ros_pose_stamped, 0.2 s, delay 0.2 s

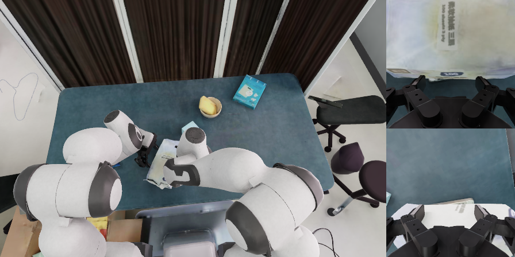R 393 17 89, 3 17 -98, -95 32 3, 85. L 433 152 68, -15 -37 -92, -95 32 2, 85. Camera 9 -22 1179, 46 -1 -89, 0 -100 1
right_pose: {position: {x: 0.3927, y: 0.0174, z: 0.0886}, orientation: {x: -0.579, y: 0.810, z: 0.062, w: 0.062}}
right_gripper: {position: 0.0850}
left_pose: {position: {x: 0.4326, y: 0.1519, z: 0.0676}, orientation: {x: 0.574, y: -0.794, z: 0.108, w: 0.170}}
left_gripper: {position: 0.0848}

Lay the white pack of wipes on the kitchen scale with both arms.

right_pose: {position: {x: 0.3973, y: 0.0319, z: 0.0766}, orientation: {x: -0.584, y: 0.806, z: 0.071, w: 0.065}}
left_pose: {position: {x: 0.4316, y: 0.1501, z: 0.0709}, orientation: {x: 0.575, y: -0.791, z: 0.122, w: 0.167}}
